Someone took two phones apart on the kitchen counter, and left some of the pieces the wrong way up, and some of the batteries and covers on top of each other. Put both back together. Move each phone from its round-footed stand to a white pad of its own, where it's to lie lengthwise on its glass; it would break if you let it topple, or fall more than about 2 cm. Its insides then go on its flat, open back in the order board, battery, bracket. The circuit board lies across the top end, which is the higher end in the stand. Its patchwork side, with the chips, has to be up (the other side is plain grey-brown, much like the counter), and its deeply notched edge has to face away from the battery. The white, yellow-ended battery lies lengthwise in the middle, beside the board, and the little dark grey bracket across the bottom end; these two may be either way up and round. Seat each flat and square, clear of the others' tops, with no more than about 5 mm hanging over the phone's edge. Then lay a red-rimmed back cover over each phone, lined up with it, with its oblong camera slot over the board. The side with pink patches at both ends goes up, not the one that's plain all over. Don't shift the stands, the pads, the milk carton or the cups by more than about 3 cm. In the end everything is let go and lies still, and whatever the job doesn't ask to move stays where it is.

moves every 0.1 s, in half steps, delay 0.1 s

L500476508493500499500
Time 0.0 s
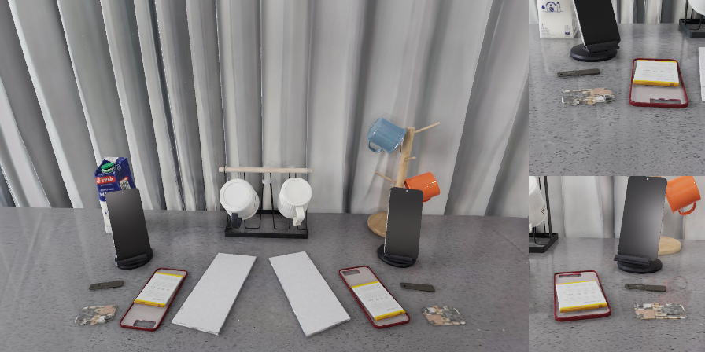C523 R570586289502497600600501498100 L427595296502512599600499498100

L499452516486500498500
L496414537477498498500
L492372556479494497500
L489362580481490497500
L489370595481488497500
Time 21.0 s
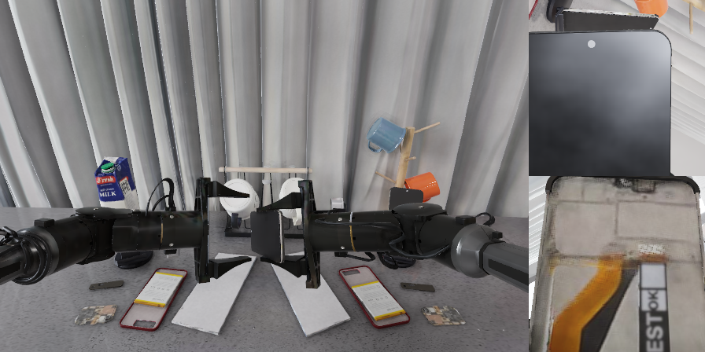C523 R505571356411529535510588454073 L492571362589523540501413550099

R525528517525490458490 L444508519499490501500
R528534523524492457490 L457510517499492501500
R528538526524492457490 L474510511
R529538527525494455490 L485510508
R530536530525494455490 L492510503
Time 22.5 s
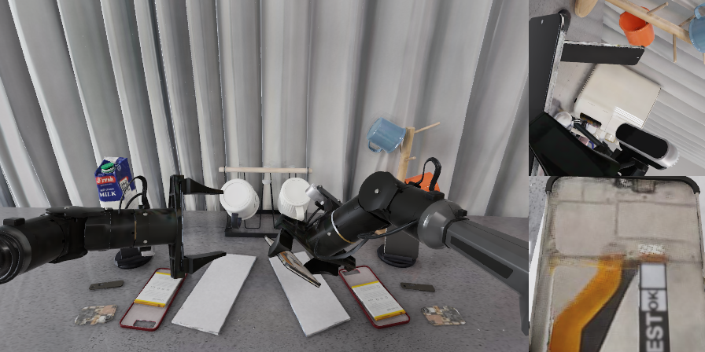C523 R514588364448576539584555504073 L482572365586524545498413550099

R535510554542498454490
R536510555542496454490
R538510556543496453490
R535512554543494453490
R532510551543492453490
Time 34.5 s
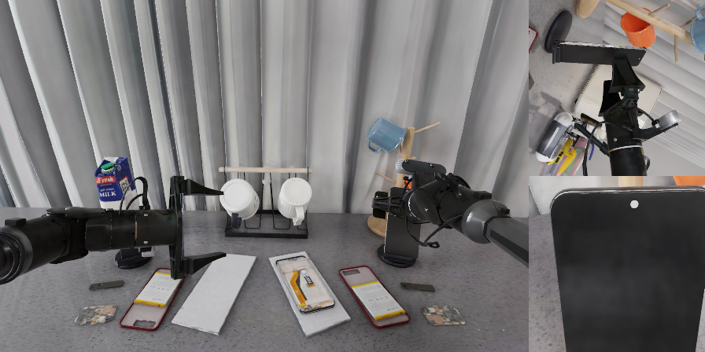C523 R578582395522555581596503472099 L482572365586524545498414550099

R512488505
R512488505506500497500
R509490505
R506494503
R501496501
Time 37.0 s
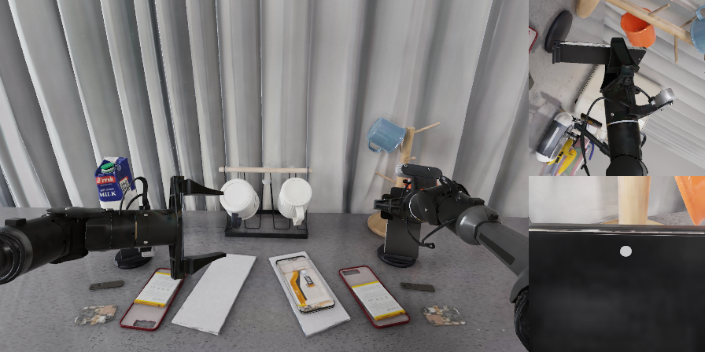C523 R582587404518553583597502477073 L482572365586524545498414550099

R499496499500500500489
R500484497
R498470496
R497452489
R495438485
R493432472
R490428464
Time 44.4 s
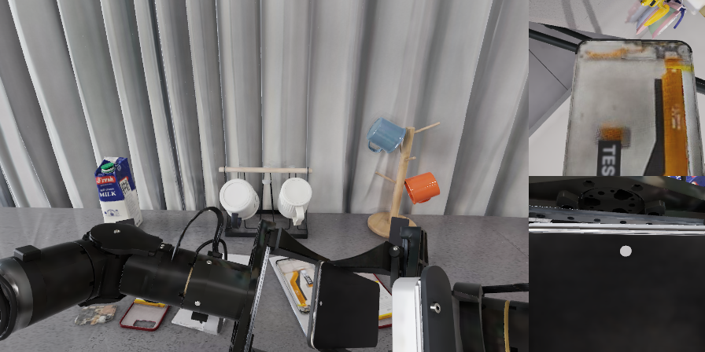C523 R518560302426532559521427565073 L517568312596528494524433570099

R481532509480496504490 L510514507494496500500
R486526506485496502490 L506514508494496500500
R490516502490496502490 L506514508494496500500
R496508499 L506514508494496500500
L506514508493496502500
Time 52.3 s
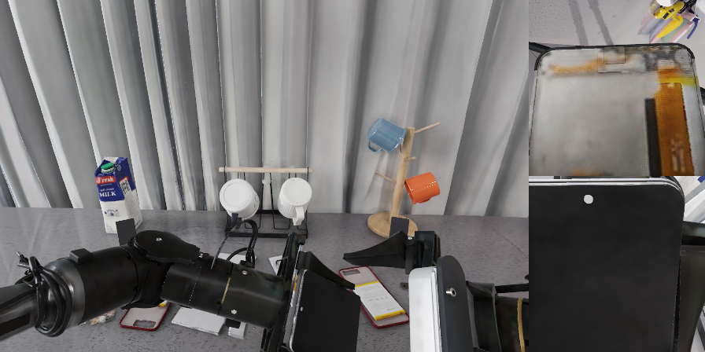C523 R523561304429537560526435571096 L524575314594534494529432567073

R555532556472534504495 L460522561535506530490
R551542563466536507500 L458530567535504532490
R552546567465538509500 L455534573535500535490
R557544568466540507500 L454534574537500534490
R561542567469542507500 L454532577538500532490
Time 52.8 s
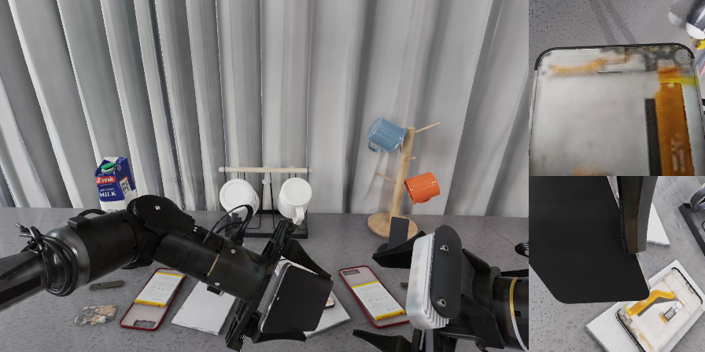C523 R533567315442547566545451575089 L517578324585552496547426548073

R562544565472542507500 L454532577540500534490
R566542564473544508500 L455528578541500532490
R569542561476544508500 L455526578544500532490
R551526542485532505500 L467516562532498521490
R553526540487532505500 L465512565534498523490
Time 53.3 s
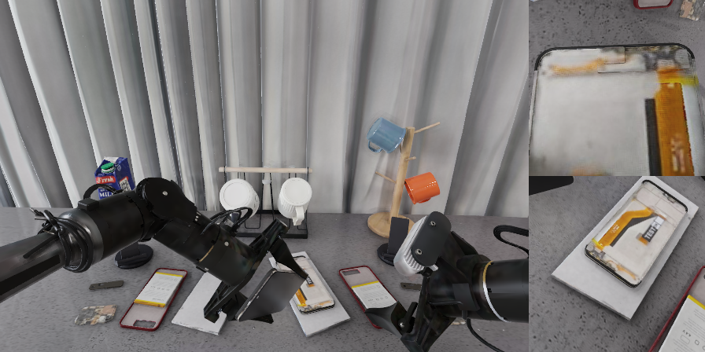C523 R543575328458559568568471567089 L509585335572569504565430529073

R560528544486534503500 L461510572538498524490
R551520536490528502500 L466506564533496520490
R557522536490530502500 L462508568535496521490
R565526538489536503500 L458510578541496524490
R555520532493530502500 L463504570536496520490
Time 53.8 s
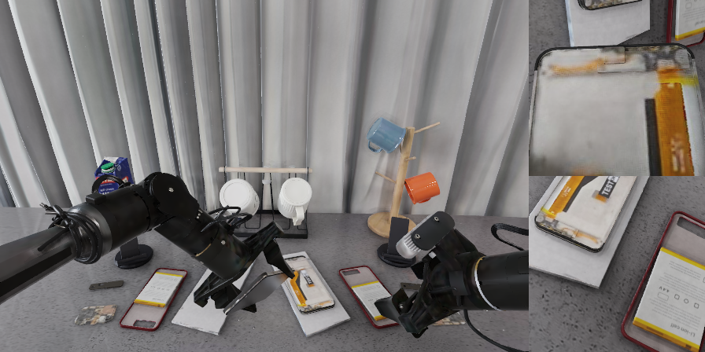C523 R551581336469566568581482555089 L504589341563577511576436516073

R562522533493532502500 L461504575541496521490
R568524535493534502500 L458504584546496523490
R559516530496530502500 L464498575542496519490
R562518530496532502500 L461496578543496521490
R571520532494536500500 L458494584546498523490
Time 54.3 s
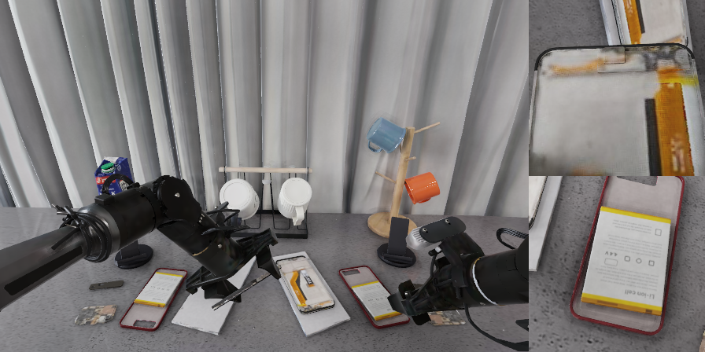C523 R561589342480572566592491538089 L499594349552583520584446504073

R562514527499528499500 L462490577543498521490
R568516527499530499500 L460488580548498522490
R575520528497534500500 L455488584551500525490
R565512524499530499500 L461484578546498521490
R565518524500528497500 L455488584548500525490
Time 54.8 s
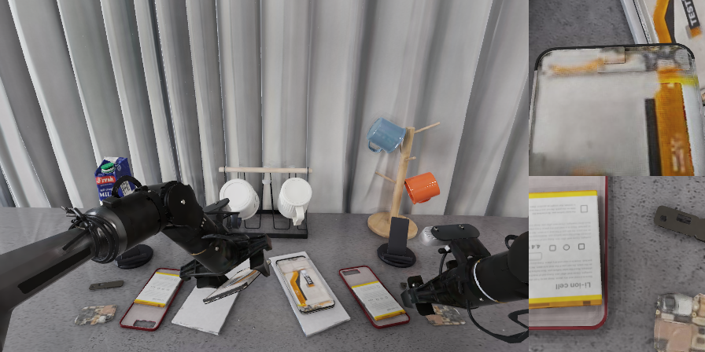C523 R572596348491577563599499516089 L494597357542585532590458492073

R568526524503528497500 L449490591552500529490
R562534521504522496500 L443490600558502531490
R550536516505516494500 L441488603561502534490
R534526507505506491500 L443484597561506534490
R524518503507502490500 L449480594561508534490
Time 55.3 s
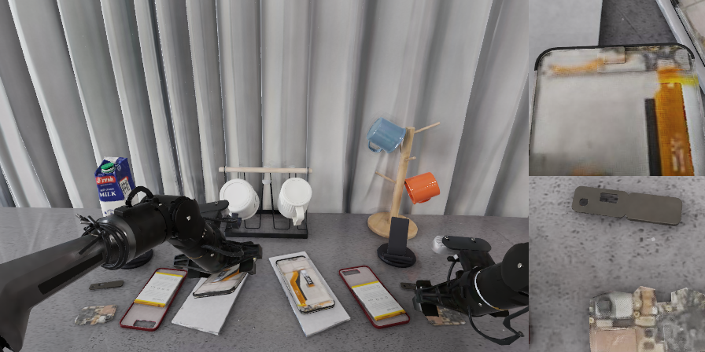C523 R581606353499580560600502499089 L487603368529584546596477482073

R518502501507500490500 L457482585558510531490
R516490501508498491500 L466482575552510526490
R513484498508498491500 L477474560545510519490
R514482497508496491500 L484472550539508511490
R514482497507496490500 L489470544536508508490
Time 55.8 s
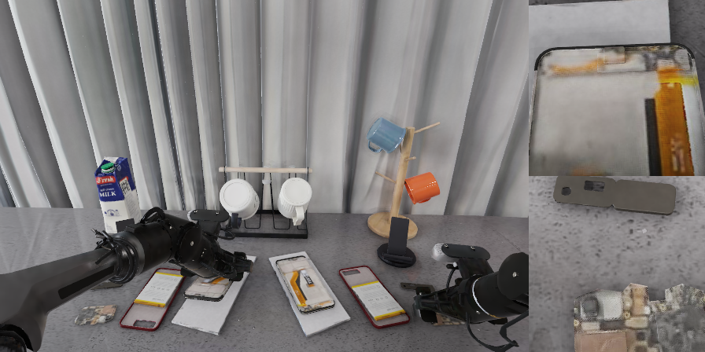C523 R581609353500580560600502497089 L481610377519580558597495476073

R514480497507496490500 L492468541533508506490
R511482500507498493500 L493466540533508506490
R508486500505498494500 L492464539533508506490
R506492500503498494500 L493462537531508504490
R503496500 L494462536531506504490
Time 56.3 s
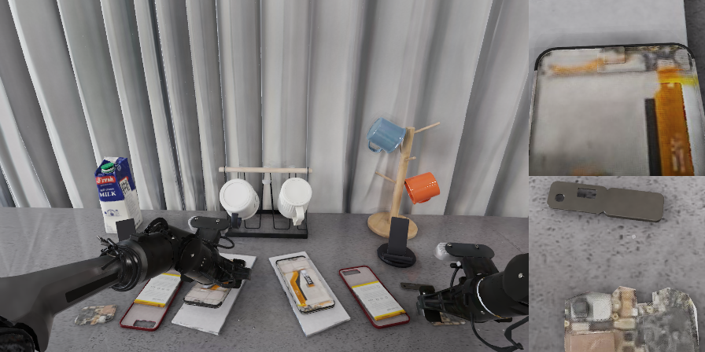C523 R583608353501578563600500498089 L480615378518579559597497475073

L494460536531506504490
L497456536530508503490
L499450534531508501490
L499446534531508501490
L499444534531506501490
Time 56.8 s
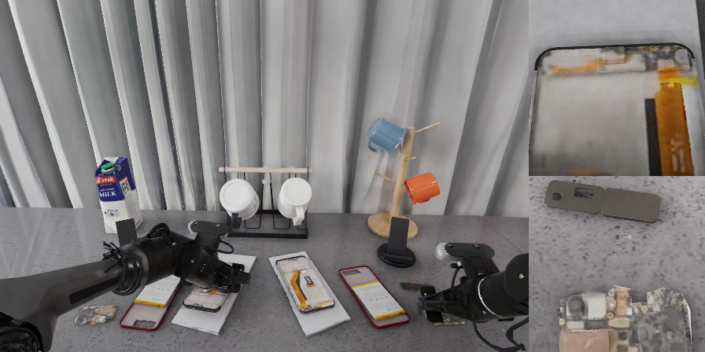C523 R583608353502578563600498499089 L479617378517579559597498474073

L497444533530506503490
L497444533530508503490
L500448530527506500490
L502452524523506499490
L505462518517504499490
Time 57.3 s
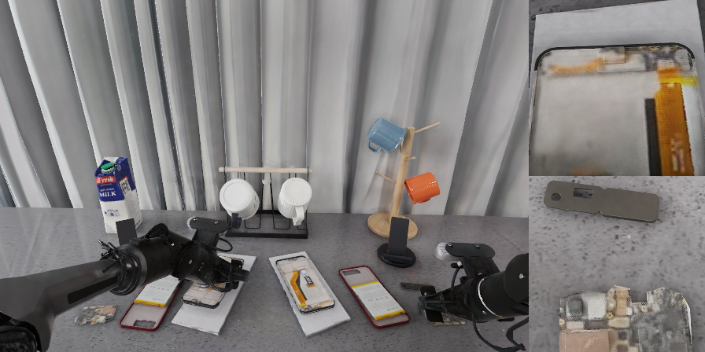C523 R583608353502578563600498499089 L479615381518575564596501473073

L505476510511504500490
L505486507507502498490
L503492503
hold
hold
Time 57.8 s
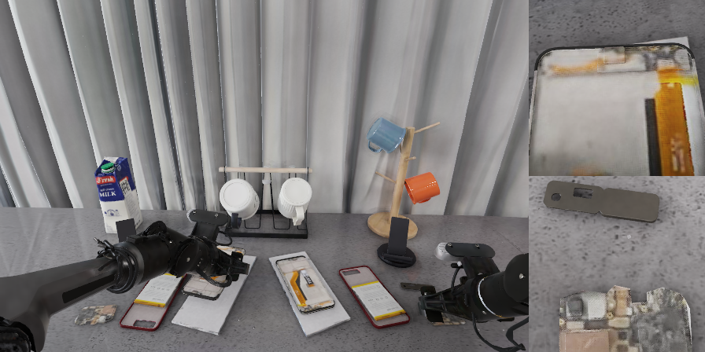C523 R583608353502578563600498499089 L479611383519571568596502471073

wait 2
R501508501500496500494 L500512500
R504516504500492500494 L500520500
R507524504500488500500 L501530501
R510532504499488501500 L500540503
R510538501499494501500 L500546503
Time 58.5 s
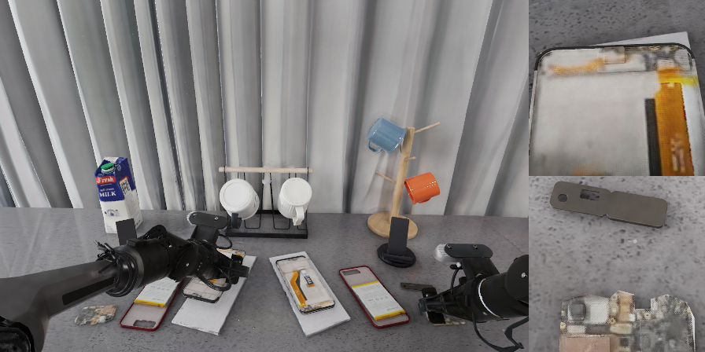C523 R583609354499577563600498504084 L479612382520570569596502470073

R507540498 L501552501
R504538496 L501546501
R503536494 L501538501
R503528494 L503526500
R501520493 L501520499
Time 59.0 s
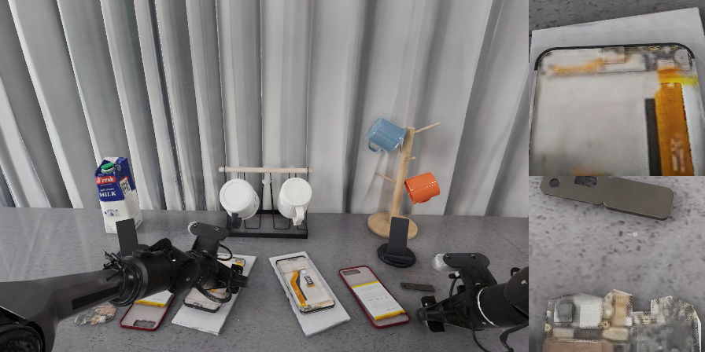C523 R584614355498577564600497506084 L479618383519570569596502471073

R502514491 L501516499
R502514491 L501516499
R502514491 L501516499
R502514491 L501516499
R501512493496500502478 L501514499
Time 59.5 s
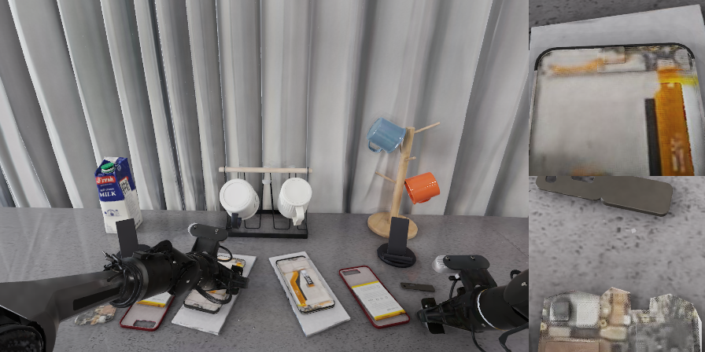C523 R584615354498577564600497506084 L479619383519570569596502471073

R498508496496500502478 L501512499
R498508496496498502489 L500510500
R498506496496500502495 L499510499
R498506496497498500495 L499510499
R498506496497498500495 L499508499
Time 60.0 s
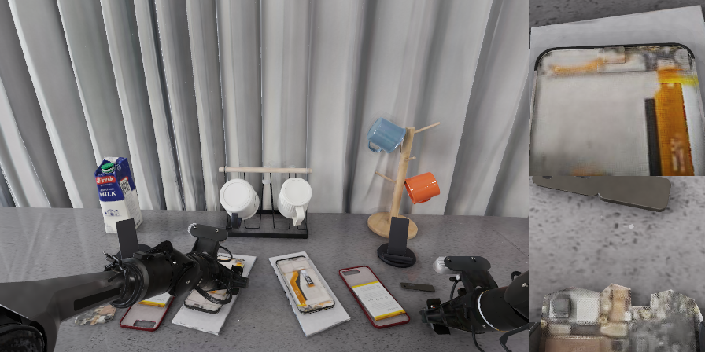C523 R584615354498577564600498505066 L479619383520569569596502471073

R497484497499498501505 L499508499
R496468499 L499508499
R496466499 L499508499
R497456500 L499508499
R500448506 L499506499
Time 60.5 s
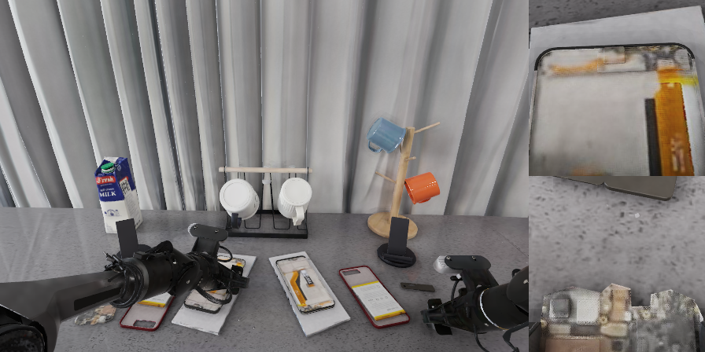C523 R584614353496579561600499507066 L479619383520569569596502471073

R502444510507502498500 L499506499
R502448510508502497500 L499506499
R502452510508502497500 L499506499
R500458508510500498500 L499506499
R499458510508500500500 L500506497
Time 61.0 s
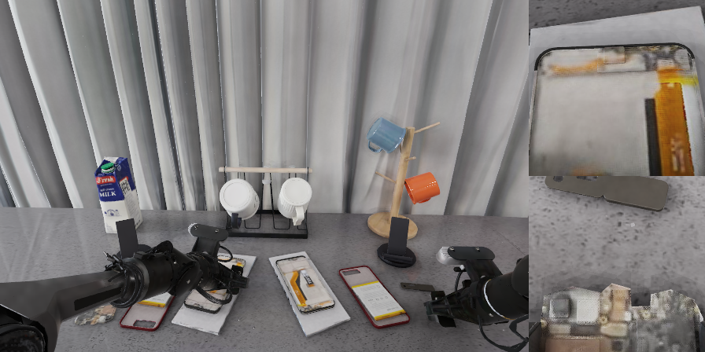C523 R584609353497580560600499506066 L479619383520569569596502471073

R499456510510500498500 L500504497
R500452511510502498500 L499504499
R502458510510502498500 L499504499
R500464511508502497500 L499504499
R500470511508500497500 L500504497
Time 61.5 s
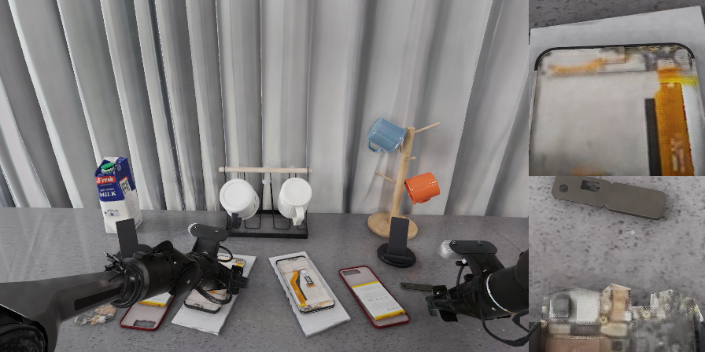C523 R584607352497580560600500506066 L479619383520569569596502471073

R500470511510500498500
R498472511510500498500
R499472513510500498500
R499474510510500498500
R498482509507500498500
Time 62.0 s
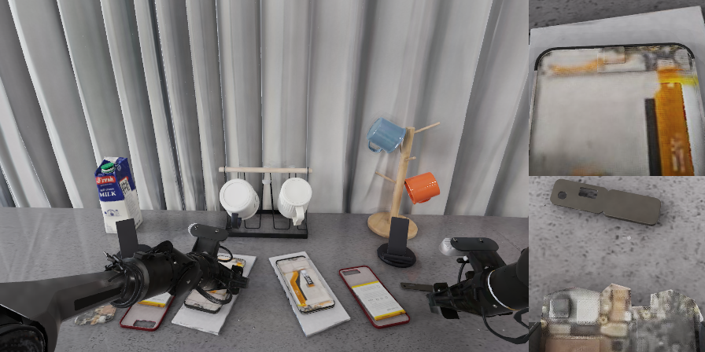C523 R584605353497580561600499506066 L479619383520569569596502471073

R499490507
R500496506
R500498503
hold
hold
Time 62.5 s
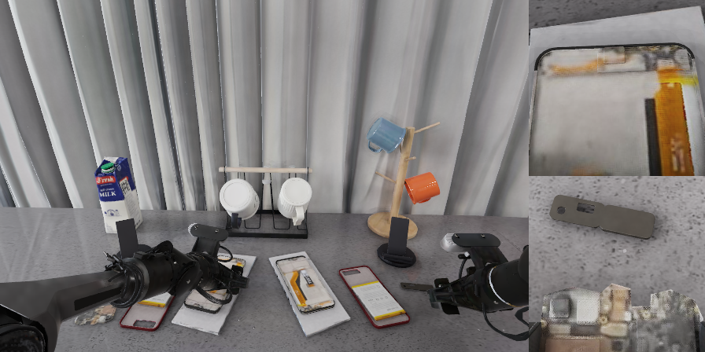C523 R585603353498578563600498506066 L479619383520569569596502471073

hold
hold
L500502500499500501517
L500502500499500501517
L497502500499500501511
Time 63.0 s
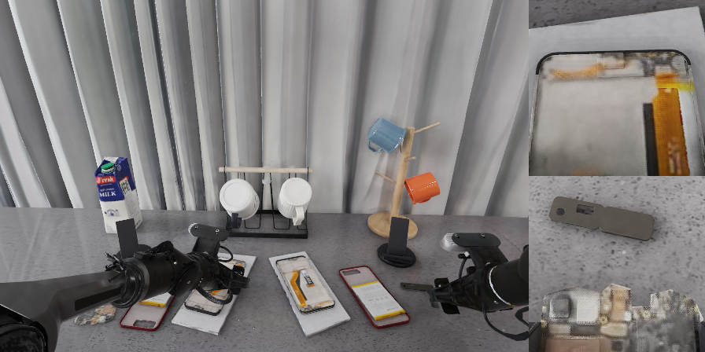C523 R585603354498578563600498506066 L480619383520569569596502471082

L494502500
L494502500
L496502502
L494484500
L493464499
L491436489
L492408479
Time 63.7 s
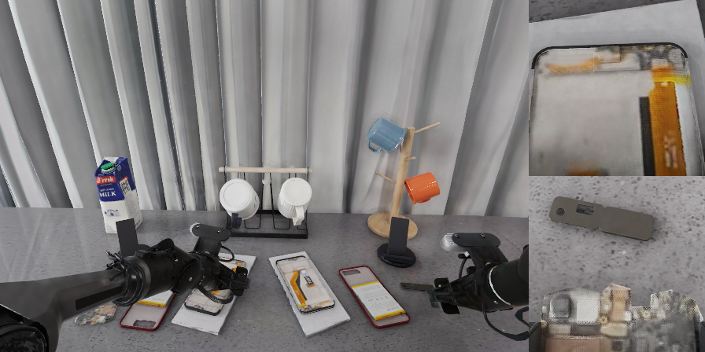C523 R585603354498578563600498506066 L479619382518572567596503471088

L494388468507502498500
L498366463514504497500
L504374471518506495500
L508394480518506495500
L511420491518506495500
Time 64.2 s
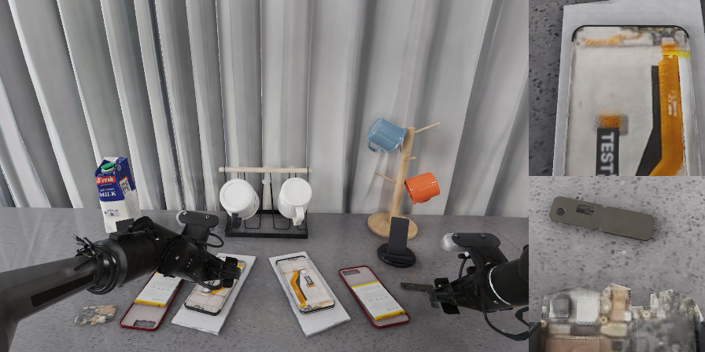C523 R585603354498578563600498506066 L474608375515576563597502474088

L514436499518506495500
L517442505518508495500
L517442508518508495500
L517440508518508495500
L517440508518506495500
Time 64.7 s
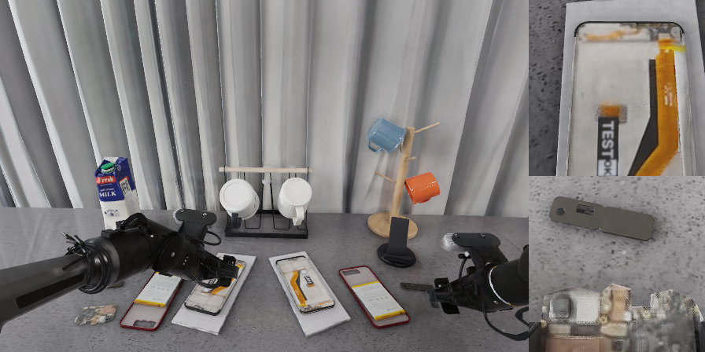C523 R585603354498578563600498506066 L474606373515576563596502474088

L516448509517506496500
L513462509514504497500
L510478507508502497500
L506488503
L503494503
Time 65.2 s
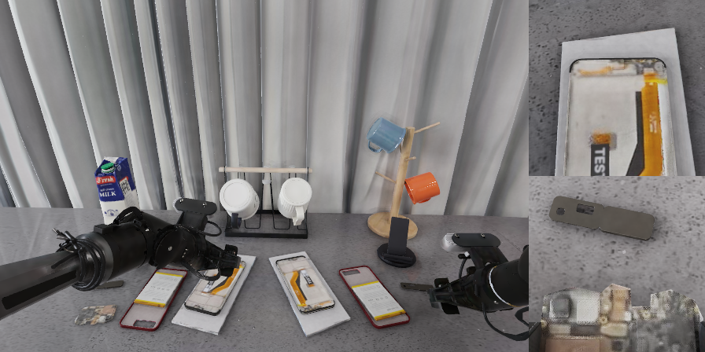C523 R585603354498578563600498506066 L476600374518571568596502472088

hold
hold
hold
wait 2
R478492521499496501500 L469508499496496502500
R455486540500492503500 L440512497494490503500
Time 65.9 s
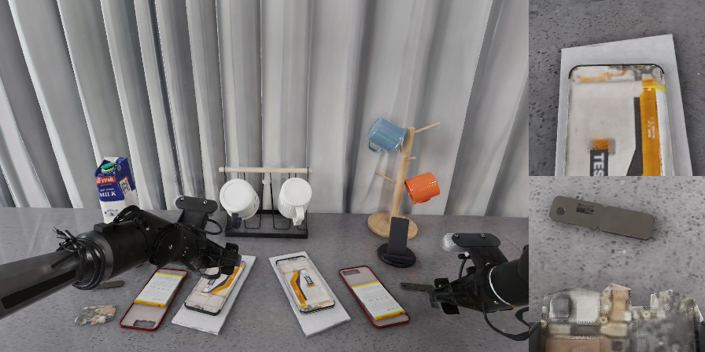C523 R584603354498578563600498506066 L476599374519571568596502472088

R462488536499492501500 L445512495494490503500
R456494536496492502500 L430520493490488502500
R448494539496492502500 L422524488489486503500
R438490547496490502500 L409528484486484503500
R453492533496494502500 L429526486487486502500
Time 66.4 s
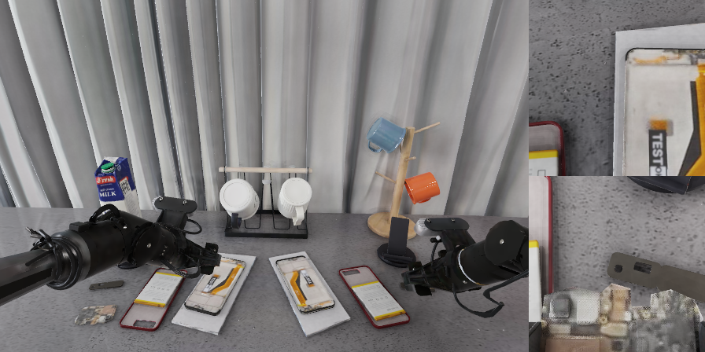C523 R574600362493577563599499512066 L464600374513572568598503478088

R452490532496494502500 L430528482487488502500
R446488535497494500500 L424530476486486501500
R435486541497492500500 L415534471486484501500
R448488531499494499500 L430530476486486501500
R446488526499496499500 L431532472486486501500
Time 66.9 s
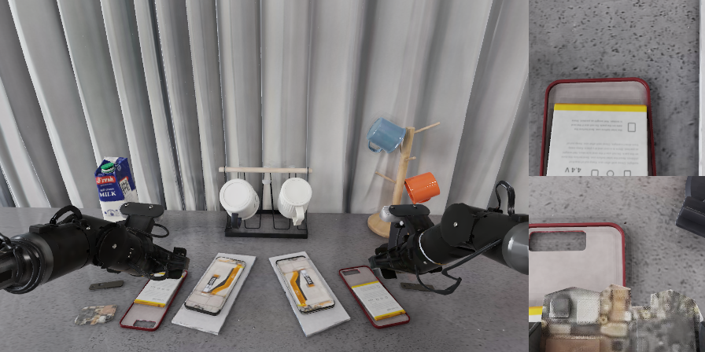C523 R561598370488578562598500519066 L449602371506575565599503487088

R440484527499496499500 L425534466484486499500
R432480533499494499500 L419538461482484499500
R447484525 L433536466484486499500
R447484522 L440540464484486499500
R442480525500498497500 L439544460483486498500
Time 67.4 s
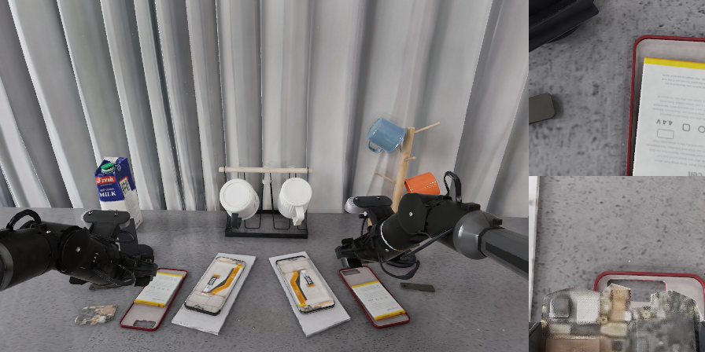C523 R547597376485579560597501524066 L435604367500578562600503496088

R432476530503498497500 L433548458483484498500
R450478522 L446542464486488498500
R449478523 L459546471487490496500
R446476529504500498500 L466550475489492498500
R438474535 L469556474489492498500
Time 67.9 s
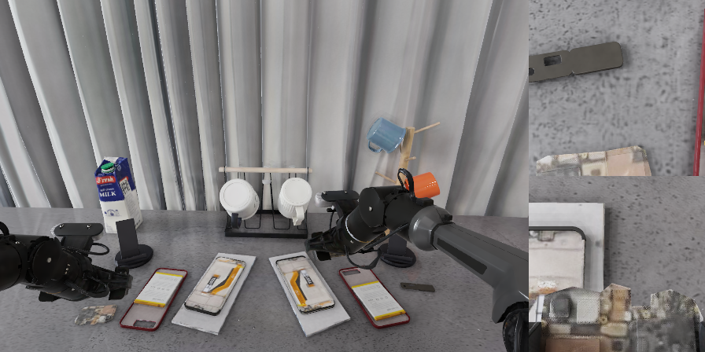C523 R534597381484579559597500526066 L424608361495581558600503504088

R459474524 L478546480490494496500
R461480521506502497500 L485542484491496498500
R463482523506502497500 L492540488491498498500
R463480523507502495500 L494540489491498498500
R474478517506502497500 L494538489491498498500
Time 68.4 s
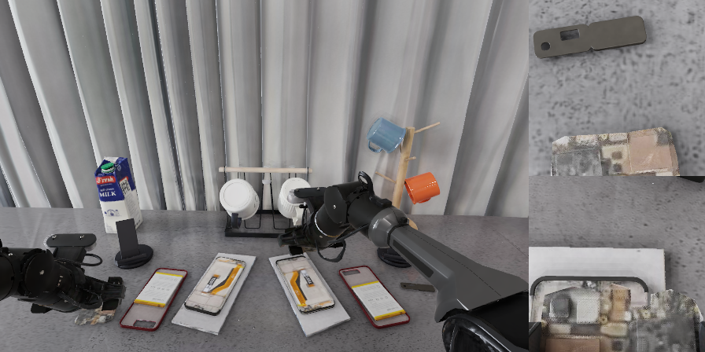C523 R521598387483579559596500527066 L422612359494582557600504505088

R485482511507504498500 L494536489490496496500
R493484510507504498500 L494536489490496496500
R498484511508504497500 L495534487490496496500
R498480511510504498500 L497534489490496496500
R498476511510504498500 L497536489490496496500
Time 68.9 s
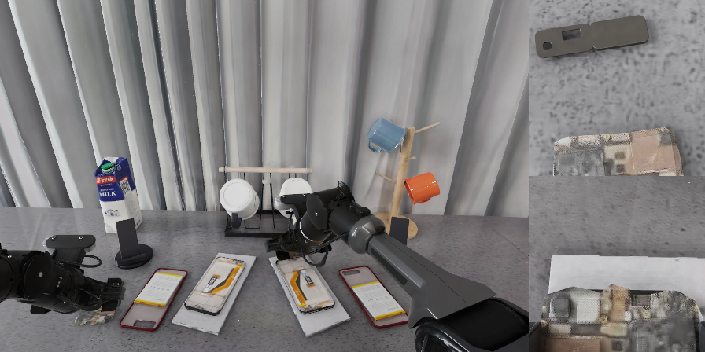C523 R516603388484580557596500527066 L421612359494582558600504505088

R502466510511504500500 L497530492491498498500
R505468510511502500500 L497522494494498497500
R507470510513502498500 L498510496
R509476508511502500500 L500504497
R509472508510502498500
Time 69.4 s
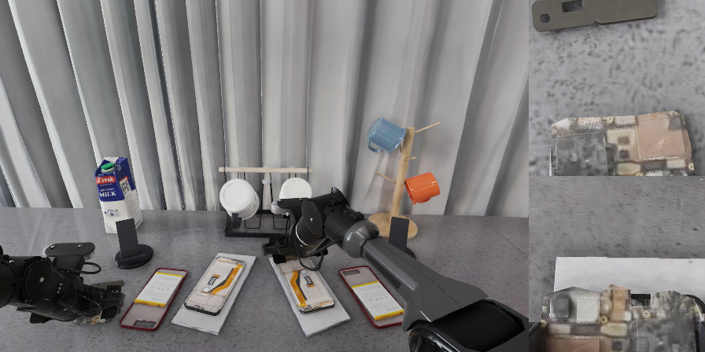C523 R515606389484580558596500527066 L421616358495584554600502507088

R509462508510502498500
R509458508511502500500
R510458507510502498500
R510460507510502498500
R510460507510502498500
